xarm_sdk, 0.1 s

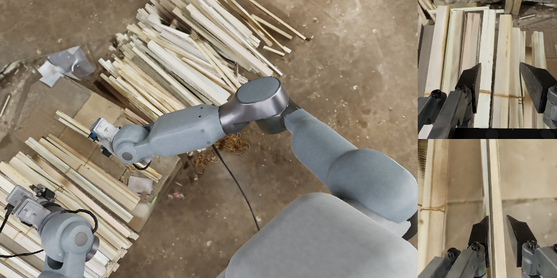R 602 70 145, 48 15 -86, 30 -95 0, 20. L 536 303 374, 69 21 -69, 30 -95 1, 41. Camera 117 66 1437, 21 -18 -96, -65 -76 0
right.set_servo_cartesian([602.1, 69.9, 145.4, -179.8, -30.3, 17.3])
right.set_gripper_position(165)
left.set_servo_cartesian([536.3, 303.1, 374.2, 179.3, -46.0, 17.9])
left.set_gripper_position(342)

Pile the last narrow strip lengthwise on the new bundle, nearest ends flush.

right.set_servo_cartesian([599.5, 68.3, 155.8, -179.8, -30.2, 17.3])
right.set_gripper_position(368)
left.set_servo_cartesian([536.4, 302.9, 374.1, 179.3, -46.0, 17.9])
left.set_gripper_position(346)
